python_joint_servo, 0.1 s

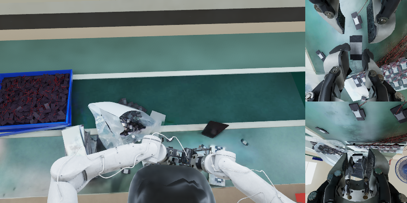R joints -42 -29 24 -110 132 28 -36, 377 -132 79, 24 54 -81, -97 17 -17, 34. L joints 20 -73 -4 -86 44 -29 -48, 386 -85 79, 8 -47 -88, -97 17 -18, 19. Camera 76 20 1224, 48 1 -88, 3 -100 1
right.servo_j([-0.730, -0.500, 0.417, -1.928, 2.306, 0.492, -0.630])
right.gripper.move(0.034)
left.servo_j([0.357, -1.278, -0.072, -1.499, 0.770, -0.499, -0.838])
left.gripper.move(0.019)

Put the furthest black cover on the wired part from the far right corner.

right.servo_j([-0.722, -0.525, 0.414, -1.922, 2.309, 0.491, -0.648])
right.gripper.move(0.033)
left.gripper.move(0.000)
